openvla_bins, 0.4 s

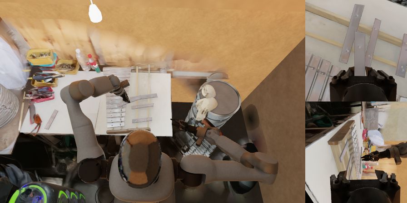R 138 145 1292, -86 -29 42, -21 -54 -81, 74. L -186 -8 1435, 25 37 89, 38 81 -44, 30. Camera 1385, 2 -47 -88

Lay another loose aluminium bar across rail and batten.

128 128 128 128 128 128 188 196 125 157 130 151 168 0
